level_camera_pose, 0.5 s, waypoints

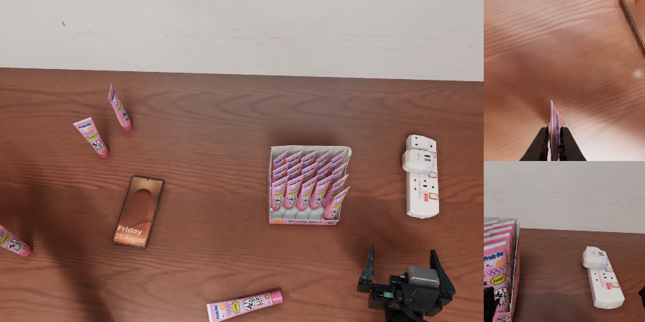R 270 682 157, 16 6 98, 98 -15 -15, 96. L -479 726 208, 30 78 55, 88 -1 -47, 6. Camera 878, 0 90 44, 100 0 0
R567671289516506598598485485096 L380681302530578555588499453006

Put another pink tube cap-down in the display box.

R567671289516506599598485485096 L384667302528578556588501453000
